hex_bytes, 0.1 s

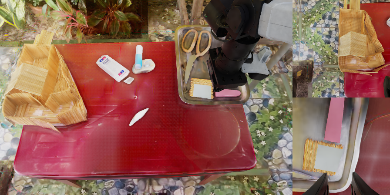R 190 479 281, 4 100 1, 10 1 -99, 28. L -364 250 223, -2 88 47, 100 1 3, 98. Camera 568, 0 89 45, 100 0 0

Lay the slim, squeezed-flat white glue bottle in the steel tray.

6A17FD7F37FB7EF702AB2800800800800800800000
